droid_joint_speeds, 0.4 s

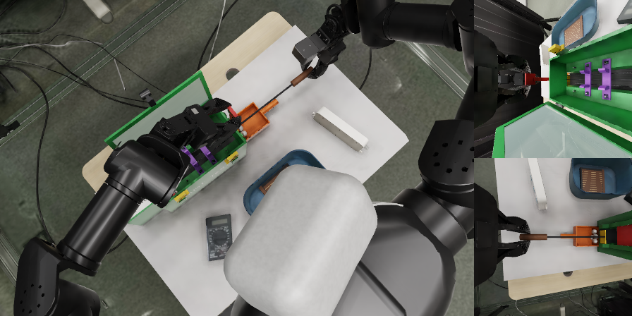R joints -55 -68 92 -77 -14 1 46, 375 -421 71, 3 24 -97, 100 -6 1, 18. L joints -66 27 -86 -98 -133 -36 24, 385 -148 237, -4 -72 -69, 100 -6 1, 32. Camera 153 42 1222, 14 -12 -98, -66 -75 0

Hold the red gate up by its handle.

[0.00, 0.00, 0.00, 0.06, 0.00, -0.06, 0.01, 0.97, 0.00, 0.00, 0.00, 0.00, 0.00, 0.00, 0.00, 0.79]
